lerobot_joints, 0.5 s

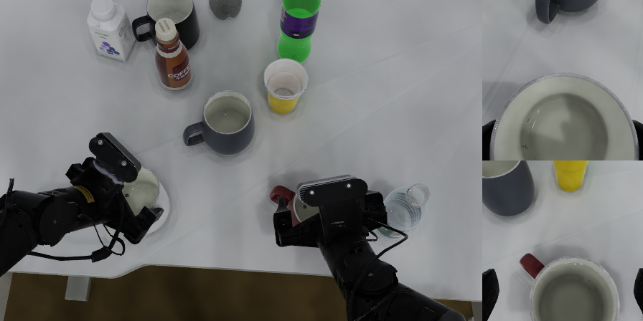R joints 57 73 -34 -65 32 90, 259 -118 126, 71 19 -67, 26 -96 0, 99. L joints -24 75 -36 -19 24 31, 262 156 84, 41 -34 -84, -63 -78 1, 87. Camera 20 -22 891, 36 2 -93, 6 -100 0
{"right_j1.pos": 56.7, "right_j2.pos": 73.5, "right_j3.pos": -34.3, "right_j4.pos": -65.3, "right_j5.pos": 32.2, "right_j6.pos": 89.5, "right_grip.pos": 99, "left_j1.pos": -24.3, "left_j2.pos": 75.3, "left_j3.pos": -35.6, "left_j4.pos": -19.4, "left_j5.pos": 23.8, "left_j6.pos": 31.2, "left_grip.pos": 87}

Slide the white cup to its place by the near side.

{"right_j1.pos": 56.7, "right_j2.pos": 73.5, "right_j3.pos": -34.3, "right_j4.pos": -65.3, "right_j5.pos": 32.2, "right_j6.pos": 89.5, "right_grip.pos": 100, "left_j1.pos": -26.1, "left_j2.pos": 66.0, "left_j3.pos": -26.1, "left_j4.pos": 3.8, "left_j5.pos": 20.1, "left_j6.pos": -3.4, "left_grip.pos": 81}
